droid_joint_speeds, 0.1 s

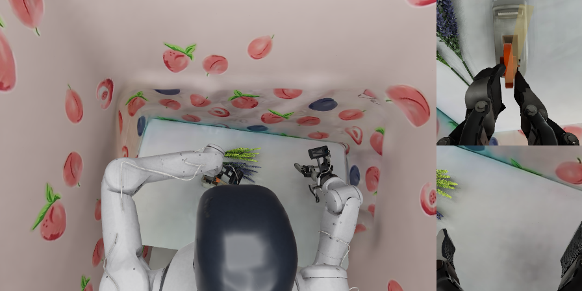R joints -86 -72 112 -116 -57 -24 66, 459 -347 209, 78 22 -59, 27 -96 0, 121. L joints -7 -73 25 -85 28 -38 -50, 406 50 118, 4 -4 -100, -91 40 -5, 9. Camera 69 34 1273, 39 0 -92, 2 -100 1

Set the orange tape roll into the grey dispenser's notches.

[0.00, 0.00, 0.00, 0.00, 0.00, 0.00, 0.00, 0.00, 0.01, 0.02, 0.03, 0.03, -0.03, 0.01, -0.03, 1.00]
